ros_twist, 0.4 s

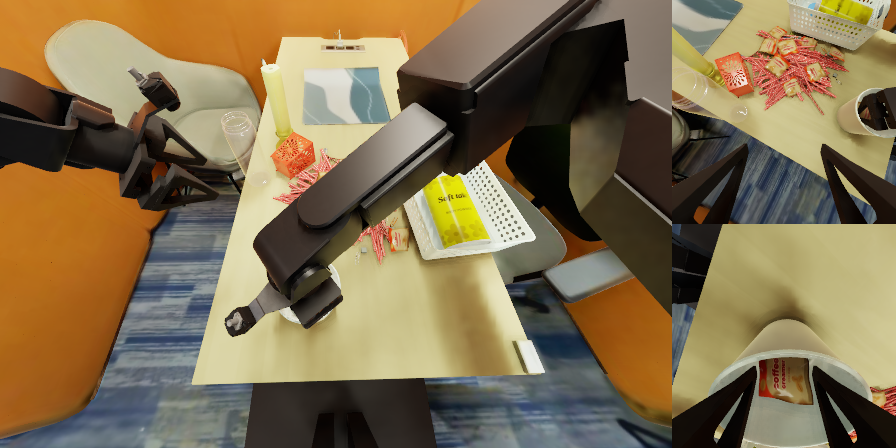R 308 65 62, -1 -1 -100, 81 59 -1, 62. L 464 226 187, 29 -55 -79, -88 -47 1, 82. Base. Camera 221 24 443, 51 -2 -86, -2 -100 1

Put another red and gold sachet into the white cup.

right_twist: {linear: {x: 0.007, y: 0.003, z: 0.002}, angular: {x: 0.01, y: -0.02, z: -0.02}}
right_gripper: {position: 0.073}
left_twist: {linear: {x: 0.000, y: 0.000, z: 0.000}, angular: {x: 0.00, y: 0.00, z: 0.00}}
left_gripper: {position: 0.082}
cmd_vel: {linear: {x: 0.000, y: 0.000}, angular: {z: 0.000}}
